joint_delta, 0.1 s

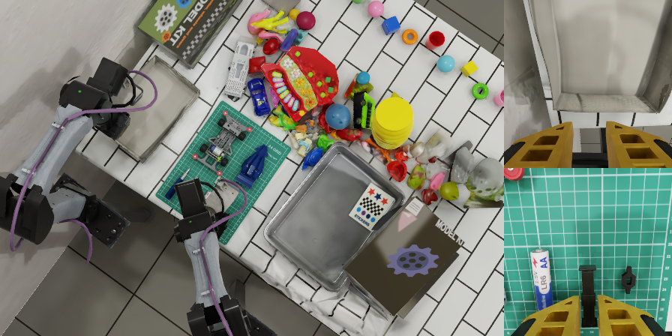R joints 54 90 47 -39 10 50, 183 -28 31, 21 0 -98, 4 -100 1, 9. L joints 13 80 58 -68 -1 12, 216 283 113, 0 1 -100, 2 -100 -1, 20. Camera 213 -105 1422, 8 5 -100, 60 -80 1

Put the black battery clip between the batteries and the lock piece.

R499502480543517502491 L500500500500500500499
